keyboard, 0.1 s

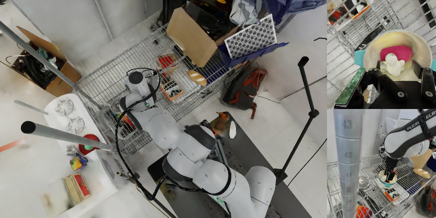R -131 1263 366, -1 100 0, 4 0 -100, 68. Camera 1271, 0 97 23, 100 0 0

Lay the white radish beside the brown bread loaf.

> x1
